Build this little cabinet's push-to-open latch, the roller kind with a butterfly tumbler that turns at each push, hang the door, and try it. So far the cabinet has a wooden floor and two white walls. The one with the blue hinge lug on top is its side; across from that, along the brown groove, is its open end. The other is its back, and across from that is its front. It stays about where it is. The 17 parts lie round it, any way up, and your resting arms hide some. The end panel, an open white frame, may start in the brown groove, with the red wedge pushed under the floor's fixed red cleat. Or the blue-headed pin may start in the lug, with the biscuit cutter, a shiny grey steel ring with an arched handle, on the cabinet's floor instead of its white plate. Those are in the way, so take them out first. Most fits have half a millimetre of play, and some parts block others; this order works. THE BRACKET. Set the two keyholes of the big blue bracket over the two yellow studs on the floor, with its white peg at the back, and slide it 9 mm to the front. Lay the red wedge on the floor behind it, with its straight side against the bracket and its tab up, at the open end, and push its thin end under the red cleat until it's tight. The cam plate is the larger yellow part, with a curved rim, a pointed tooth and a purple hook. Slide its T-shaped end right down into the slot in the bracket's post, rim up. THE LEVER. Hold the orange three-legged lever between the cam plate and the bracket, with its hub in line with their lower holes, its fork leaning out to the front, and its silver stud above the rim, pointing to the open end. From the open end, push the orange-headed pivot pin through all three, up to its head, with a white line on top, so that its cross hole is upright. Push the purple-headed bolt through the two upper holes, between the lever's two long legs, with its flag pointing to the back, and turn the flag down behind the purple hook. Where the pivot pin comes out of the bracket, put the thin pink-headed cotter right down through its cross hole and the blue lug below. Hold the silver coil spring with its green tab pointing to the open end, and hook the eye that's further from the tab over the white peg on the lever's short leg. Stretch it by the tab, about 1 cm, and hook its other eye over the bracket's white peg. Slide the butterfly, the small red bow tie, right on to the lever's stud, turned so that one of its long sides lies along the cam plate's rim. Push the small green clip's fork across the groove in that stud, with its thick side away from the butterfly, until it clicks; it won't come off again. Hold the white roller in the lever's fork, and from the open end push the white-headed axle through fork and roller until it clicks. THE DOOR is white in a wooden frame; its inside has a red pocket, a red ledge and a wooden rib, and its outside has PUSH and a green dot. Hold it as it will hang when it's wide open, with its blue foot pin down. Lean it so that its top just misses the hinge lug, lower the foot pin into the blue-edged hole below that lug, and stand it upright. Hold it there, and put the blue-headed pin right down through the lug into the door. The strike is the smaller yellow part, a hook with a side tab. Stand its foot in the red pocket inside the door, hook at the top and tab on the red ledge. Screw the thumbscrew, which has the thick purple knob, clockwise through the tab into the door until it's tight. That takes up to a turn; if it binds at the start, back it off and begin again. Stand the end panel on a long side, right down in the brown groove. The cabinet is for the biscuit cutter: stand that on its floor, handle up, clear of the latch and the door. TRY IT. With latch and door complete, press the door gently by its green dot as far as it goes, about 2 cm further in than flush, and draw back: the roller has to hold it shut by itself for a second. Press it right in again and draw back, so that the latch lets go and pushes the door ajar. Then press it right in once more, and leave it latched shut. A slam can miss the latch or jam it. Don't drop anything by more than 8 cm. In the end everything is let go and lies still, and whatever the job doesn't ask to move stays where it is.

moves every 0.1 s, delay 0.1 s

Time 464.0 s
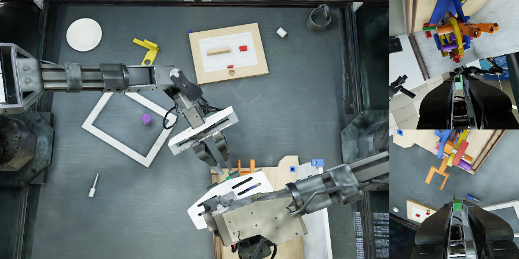C578 R521669262513595528413525457010 L519672266551541424586472543010

R500502497 L494496510
R500501497 L495496510
R499501498 L496497509
R500501498 L497499506
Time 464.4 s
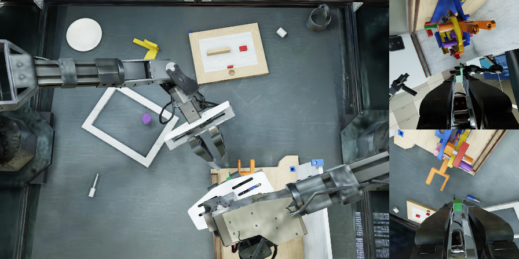C578 R521669261513595528414525456010 L517670268551541424586472543010

R499501498 L498501504
R500501498 L499500504
R499501498 L500500504
L500500504
R499501498 L500500504
R499501498 L500500504
R499501498 L500501504
R500501498 L500500503
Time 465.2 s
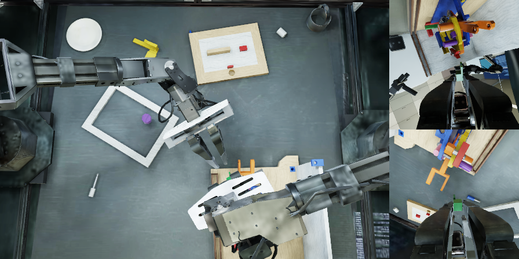C578 R521669261514595528414525456010 L517670269551541424586472543010

R499501498 L500499503
hold
hold
hold
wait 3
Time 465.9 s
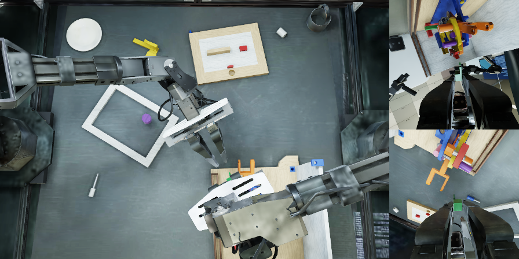C578 R521669261513595528414525456010 L517670269551541425586472543010

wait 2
R500499486503509507500
R500498472506518513500
R502496456508525519500 L503501496494494506500
R502495447510528523500 L506500493487487511500
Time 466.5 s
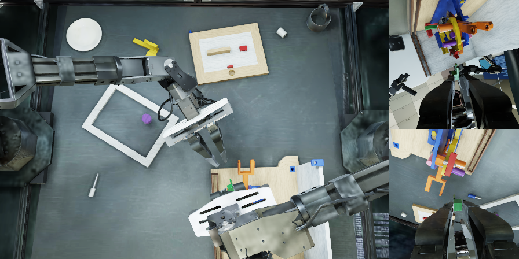C578 R522669255508595531406517472010 L517670270552541425586474544010

R503504466507521518500 L508501488480481516500
R504515488504511511500 L509502482476478519500
R501513505502506505500 L510502481475477521500
R500505507501503503500 L510503482474476521500
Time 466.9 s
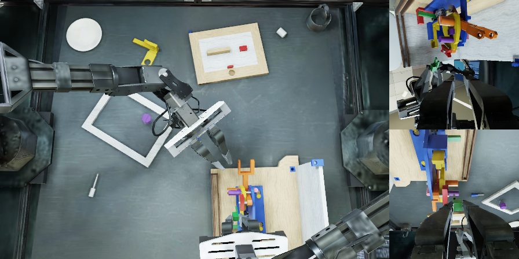C578 R524672244498592538400500495010 L520670267562535430574504567010

R500499505 L510502483474476521500
R500497504 L510503484474476521500
R499496504 L509504485474476522500
R499496503 L508505485474476522500
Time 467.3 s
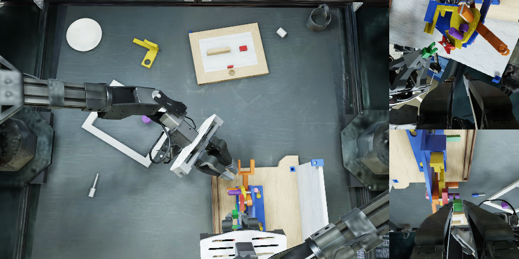C578 R524673244498592539400499496010 L524670263573532440545544578010

R500496504 L506506486477479519500
R499496503 L505505487481482516500
R500496504 L503504491489490510500
R500496504 L500504495495496505500
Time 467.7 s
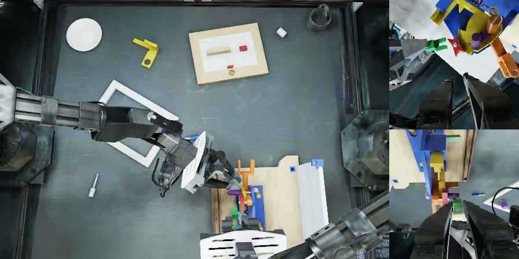C578 R524674244498592539400499496010 L527671258580534450515569570010

R499496504 L500503498
R499495504 L499503497
R499495504 L499502498
R500496504 L499502498
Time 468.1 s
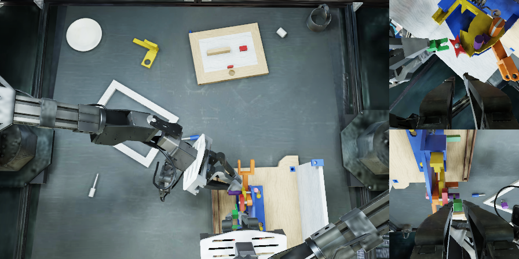C578 R524674244498592539400499496010 L527671258580535451511571569010

R500496503 L499502498
R499495503 L499502497
R499495503 L499502498
R499496503 L500502497
R500496504 L500503498
R499495503 L499503498
R499495503 L500502498
R499495504 L500503498
R499495503 L500501498
R499495503 L500501498
R499495503 L500502498
R499495504 L500501498
R499495503 L500502498
R499495504 L500503498
R499495503 L500502499
R499495503 L499502498
R500496504 L500502499
R499495503 L500501498
R499495503 L500502499
R500498505 L500502499
R501499505499502501500 L500502499
R502501506 L500503499
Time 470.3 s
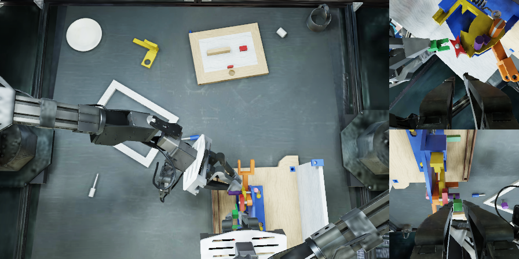C578 R524674244498592539400499496010 L527671258580535451511572569010

R502501507499503501500
R501500506 L500502499
R501498505 L500502500
R500496505 L500502500
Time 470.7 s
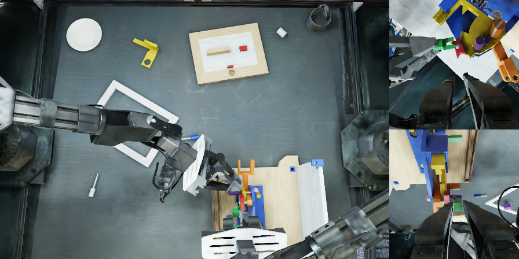C578 R525675245498592539400499497010 L527671258580535451511572569010

R500496504 L500502500
R500496504 L500502500
R500496504 L500502500
R500496505
R500496504
R500496504
R500496504
R500497504
R500496504
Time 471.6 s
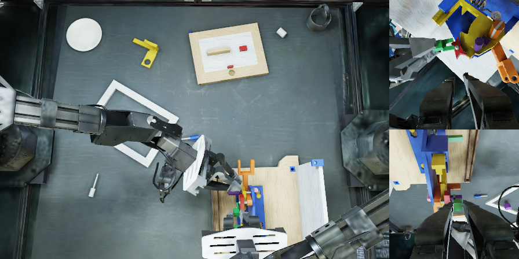C578 R525675245498592539400499497010 L527671258580535451511572569010

R500497503
R500499503
hold
R500499502
R500498501
R499498501
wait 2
R501499501
R502499501
R503499501
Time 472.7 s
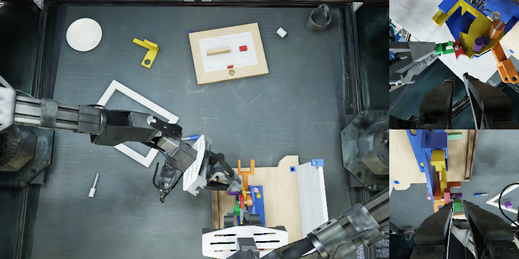C578 R525674246498592538400498498011 L527672258580535451511572569010

R504500501
R504500500
R504500499
R504500500
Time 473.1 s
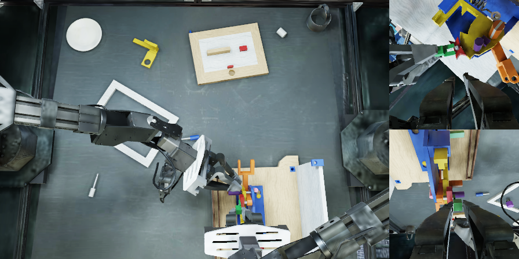C578 R526674247498592538400498499011 L527672258580535451511572569010

R504500500
R505501499
R505501499
R504501499
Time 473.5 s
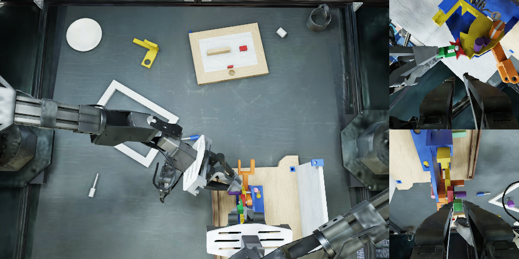C578 R527674247498592538400498499011 L527672258580535451511572569010

R502501499
R502501499
R501501499
R501501499
hold
hold
hold
R501500499
hold
hold
hold
R500500498
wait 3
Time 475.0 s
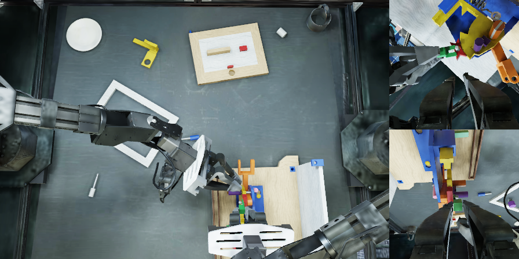C578 R527674247498592538400498499011 L527672258580535451511572569010

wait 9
R500501500
R500501499
R500502500
R500503501
R500504501
R500504502
R501505502
R501504503
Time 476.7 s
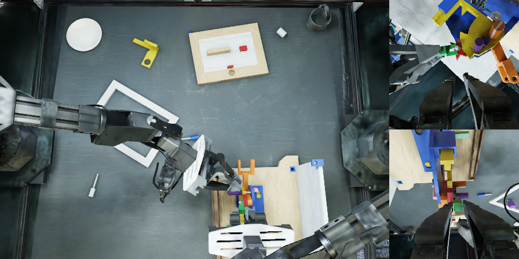C578 R527675247498592538400498498011 L527671258580535451511572569010

R500505504
R500504504
R500505506
R500505506
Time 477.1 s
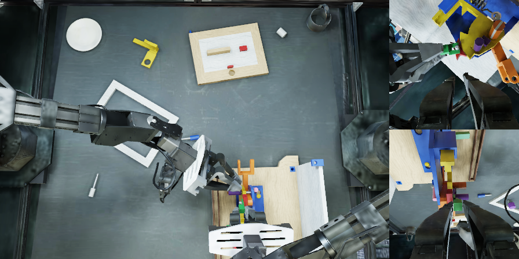C578 R528676247497592539400498498011 L527671258580535451511572569010

R501507506
R501507506
R500506506
R500507506
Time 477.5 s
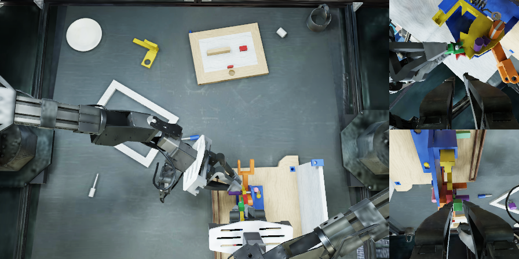C578 R528677248497592538400497497011 L527671258580535451511572569010

R501508507
R501508508
R501508508
R501508508
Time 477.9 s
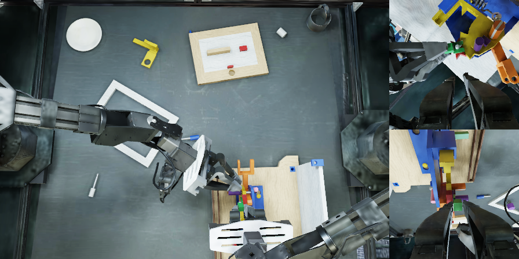C578 R527677248495593538400496497011 L527671258580535451511572569010

R501508507501502497500
R501508507501502497500
R501508508501502498500
R501509508501502498500
R501508507501502498500
R501508507501502497500
R501508507501502497500
R500502503501501499514
R499496499500500500500
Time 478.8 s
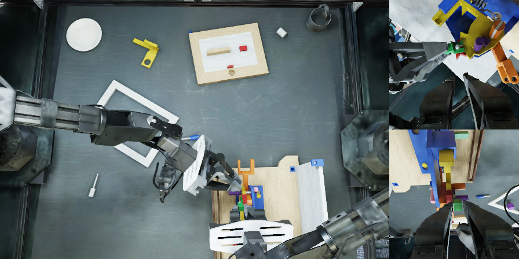C578 R527677248495593538400496497012 L527671258580535451511572569010

R499497499
R498497499500500500495
R497498499499500501495
R497498499
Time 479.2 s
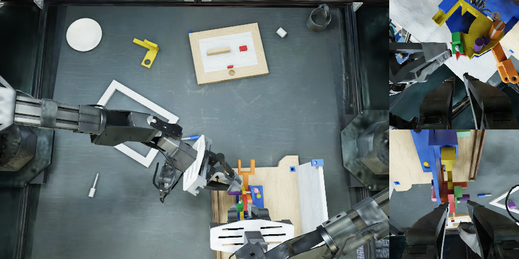C578 R528677248496592538400497497020 L527671258580535451511572569010

R497499499
R498499499
R498499500
R498492497
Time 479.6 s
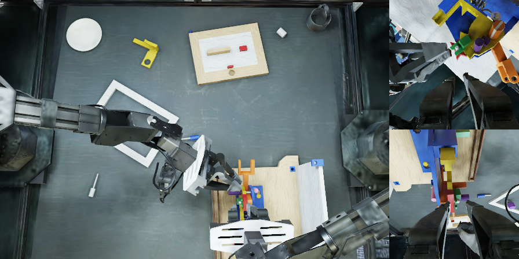C578 R528677248496592538400497497019 L527671258580535451511572569010

R499485494
R499475489
R499467486
R499476489
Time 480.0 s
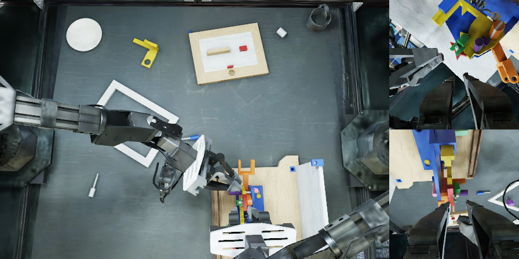C578 R528672247496592538400497498019 L527671258580535451511572569010

R499486494
R498494497
R498495498
R498496499
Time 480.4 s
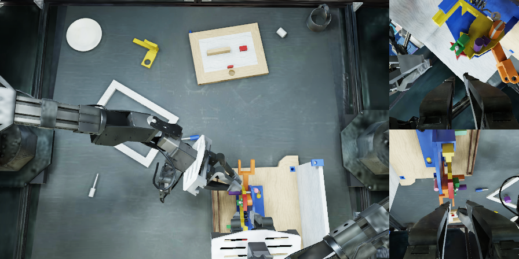C578 R528668245496592538400497498019 L527671258580535451511572569010

R498496498
R498496498
R498496498
R498496498
R498496498
R498497499
R499497499
hold
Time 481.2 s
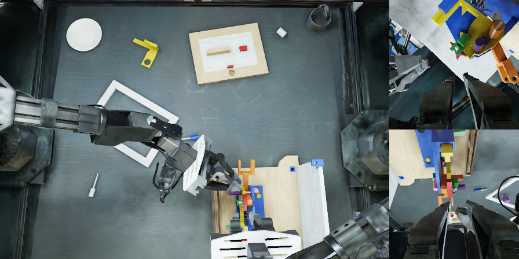C578 R528668244495592538400496497019 L527671258580535451511572569010

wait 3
R500482506500501500500 L486495508
R500464512500502500500 L471488516501501500500
R507476535499515503500 L456493511511511501505
R512496555498527505500 L449502504521520502505
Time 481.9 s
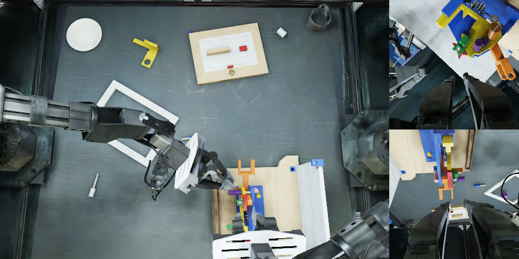C578 R528661246495593537400496499019 L521670259578536449513570570011

R516515567497534505506 L446514496529527504506
R519523569497536505506 L446519493532530505500
R521525566497536505505 L446521493533530506500
R522526565497535505500 L446523494533530506500
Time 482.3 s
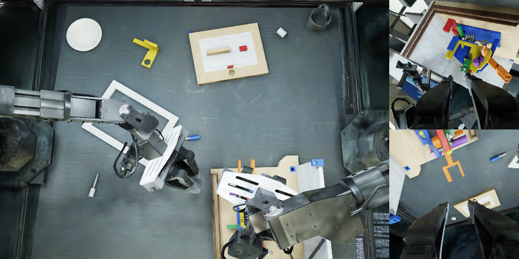C578 R533663267502594534408488537024 L503673257558557442535547581016

R523527565496535505500 L446523493533531505505
R523527565496536505500 L445523492533532506505
R523528565496536505505 L445524493533532506506
R523529565496536504505 L446523494533532506500
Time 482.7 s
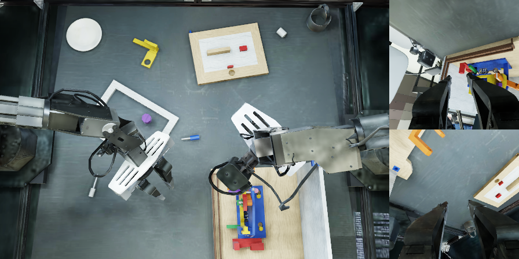C578 R541670293507596526438484577027 L483681254530584455566516573022

R523528565496536504505 L447522495533532505500
R523528564496536504500 L447522496534532505500
R524528563496536505500 L448522497534532505500
R524529563496537505500 L448522498534532505500
